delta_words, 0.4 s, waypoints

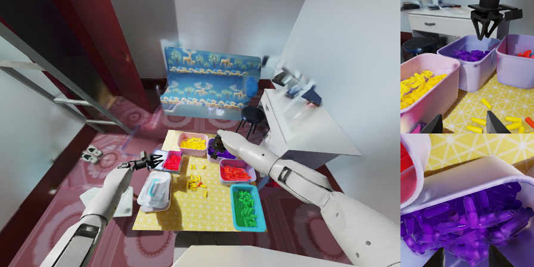R 136 807 491, 3 99 13, -88 -3 47, 34. L -254 749 396, 93 9 37, 37 1 -93, 34. Base. Camera 1003, 0 78 63, 100 0 0

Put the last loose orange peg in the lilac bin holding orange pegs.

R left 96 down 12 near 93 tipnear 8 cw 21 tipleft 7 open 1 L right 0 tipaway 0 open 1 B500500500
